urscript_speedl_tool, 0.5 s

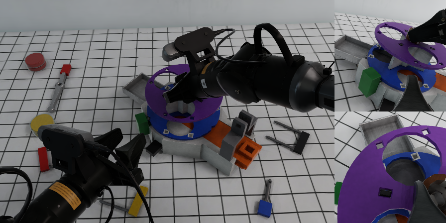R 26 440 433, -37 70 61, 86 1 52, 32. L -73 411 282, 50 19 84, 85 -30 -43, 43. Camera 581, -2 77 63, 100 2 0

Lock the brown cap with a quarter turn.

speedl(in_tool([0.001, 0.002, -0.001, -0.37, 0.00, 0.37]), a=5) # right
rq_move(255) # right
speedl(in_tool([0.000, 0.000, 0.000, 0.00, 0.00, 0.00]), a=5) # left
rq_move(144) # left
